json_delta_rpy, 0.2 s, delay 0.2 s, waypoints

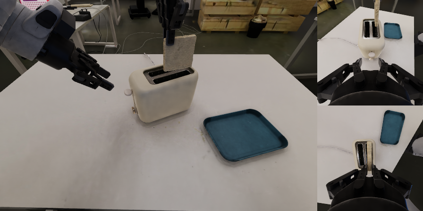R 417 -6 287, -8 1 -100, -92 -38 7, 13. L 365 172 187, 25 -59 -77, -92 -39 0, 55. Camera 22 14 429, 70 2 -71, 2 -100 -1

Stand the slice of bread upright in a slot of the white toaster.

{"right": {"position": {"x": 0.9, "y": 16.9, "z": -0.5}, "rotation": {"roll": -0.1, "pitch": -4.7, "yaw": 2.0}}, "left": {"position": {"x": 3.6, "y": -5.6, "z": -7.4}, "rotation": {"roll": -2.0, "pitch": -0.5, "yaw": 1.3}, "grip": 0.65}}
